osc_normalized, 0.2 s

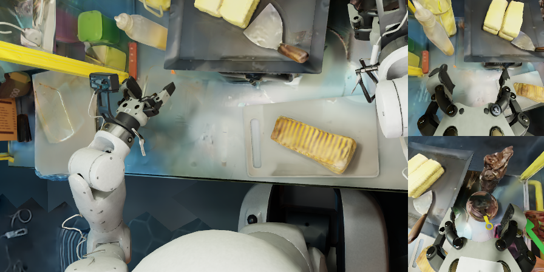R 536 -239 237, 81 14 -56, 16 -99 -1, 109. L 423 246 228, 79 -20 -58, -14 -98 14, 105. Camera 304 -200 865, -1 44 -90, -1 -90 -44

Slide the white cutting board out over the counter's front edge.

[-0.099, -0.004, -0.041, -0.026, 0.018, 0.022, -0.62, -0.113, 0.057, -0.104, -0.119, 0.007, 0.033, -0.45]
